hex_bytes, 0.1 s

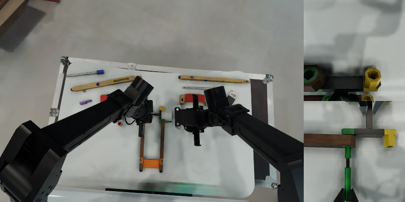R 106 740 90, -57 82 1, 2 0 100, 6. L -1 742 117, 38 93 -1, 4 -1 100, 8. Camera 759, 0 98 22, 100 0 0

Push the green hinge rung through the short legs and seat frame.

8057FB8067F7800808FFF800800800800800800FFF
